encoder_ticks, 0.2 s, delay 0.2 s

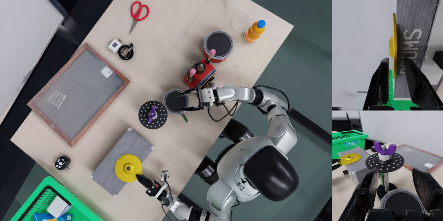R joints -31 -31 20 -25 46 35 14, 317 25 205, 51 86 -9, 86 -51 0, 50. L joints 33 24 29 -5 59 -21 18, 213 341 89, 98 19 0, 0 0 -100, 20. Camera 257 149 1194, 7 -6 -100, -66 -75 0
1695,1698,2278,1768,2570,2451,2212,50,2428,2320,2374,1991,2721,1809,2256,20

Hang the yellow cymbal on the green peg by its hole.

1695,1698,2278,1768,2570,2451,2212,50,2426,2324,2374,1994,2716,1809,2256,0
